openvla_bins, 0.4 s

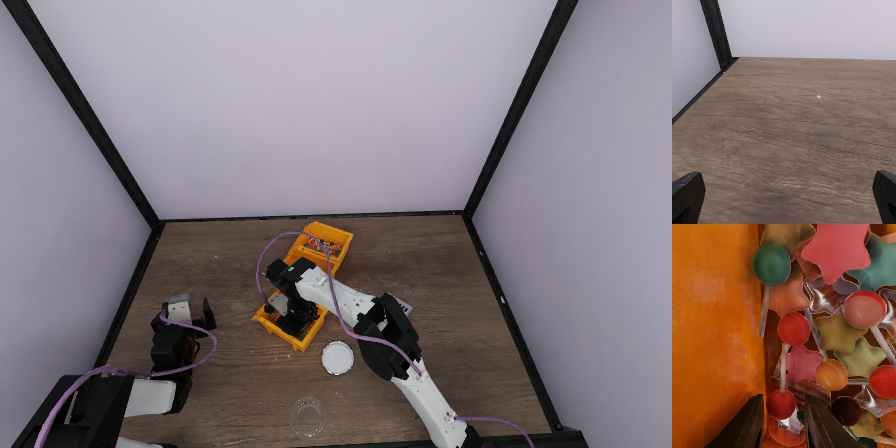R -111 302 858, -15 81 57, 49 -44 75, 21. L -394 217 838, -26 -55 79, 96 -15 22, 88. Camera 873, 1 -66 -75

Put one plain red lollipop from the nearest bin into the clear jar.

128 128 128 127 128 128 48 128 128 128 128 128 128 255
